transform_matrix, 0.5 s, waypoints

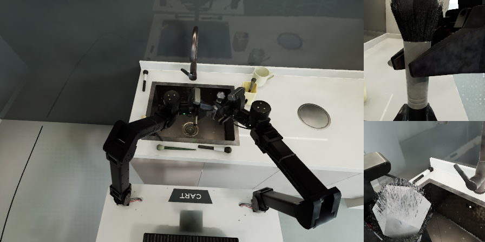R 345 -95 252, 66 73 -17, 71 -68 -16, 19. L 343 -78 207, 0 -100 4, -100 0 7, 17. Camera -143 34 912, 51 2 -86, 4 -100 0
right matrix: 0.234 0.712 0.662 0.345 0.016 -0.684 0.729 -0.095 0.972 -0.160 -0.172 0.252; gripper: 0.019
left matrix: 0.065 -0.998 0.004 0.343 0.043 -0.001 -0.999 -0.078 0.997 0.065 0.043 0.207; gripper: 0.017

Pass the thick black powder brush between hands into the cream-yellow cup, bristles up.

right matrix: 0.236 0.715 0.658 0.345 0.016 -0.680 0.733 -0.094 0.972 -0.163 -0.172 0.252; gripper: 0.010
left matrix: 0.025 -1.000 0.009 0.343 0.065 -0.007 -0.998 -0.077 0.998 0.026 0.065 0.219; gripper: 0.004
